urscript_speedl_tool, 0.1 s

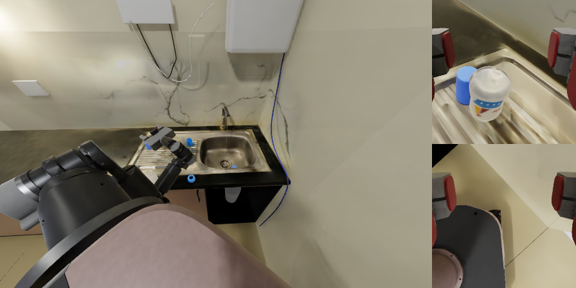R 338 915 -48, 26 91 31, 76 1 -65, 106. L -453 500 680, -67 30 68, 66 -17 73, 106. Base. Head 35 42. Camera 645, 0 67 74, 100 0 0

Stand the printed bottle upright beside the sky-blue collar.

speedl(in_tool([0.000, 0.000, 0.000, 0.00, 0.00, 0.00]), a=5) # right
rq_move(0) # right
speedl(in_tool([-0.242, -0.048, -0.152, 0.41, 0.07, 0.48]), a=5) # left
rq_move(0) # left
set_base([0.000, 0.000, -0.01])
set_head([0.00, 0.00])
